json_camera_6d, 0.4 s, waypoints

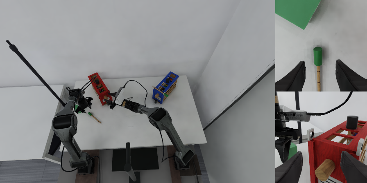R -215 41 1057, -91 -31 26, 40 -76 51, 50. L -370 134 1081, 4 56 83, 61 -66 42, 39. Camera 1032, -2 -56 -83
{"right": {"position": [-0.215, 0.041, 1.057], "rotation": [-0.036, -0.567, -0.823, 0.402, -0.762, 0.508], "gripper": 0.050}, "left": {"position": [-0.370, 0.134, 1.081], "rotation": [-0.788, -0.493, 0.369, 0.615, -0.665, 0.424], "gripper": 0.039}}

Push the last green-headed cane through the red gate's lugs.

{"right": {"position": [-0.238, 0.033, 1.066], "rotation": [-0.041, -0.575, -0.817, 0.404, -0.758, 0.512], "gripper": 0.000}, "left": {"position": [-0.366, 0.163, 1.109], "rotation": [-0.782, -0.500, 0.373, 0.623, -0.655, 0.428], "gripper": 0.040}}
